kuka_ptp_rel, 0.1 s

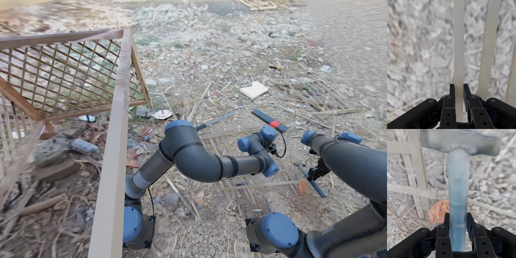R joints -124 -104 -114 -71 91 -48, 272 -648 55, -26 19 -95, 19 -95 -24, 26. L joints 22 -44 73 -119 -90 9, 399 -342 15, 0 -1 -100, -98 -21 0, 14. Camera -102 22 920, 65 3 -76, 3 -100 -1

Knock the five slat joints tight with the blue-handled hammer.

R: PTP_REL {A1 1.37, A2 0.64, A3 -1.65, A4 4.24, A5 -1.69, A6 1.53}
R: GRIP(0.0)
L: GRIP(0.0)
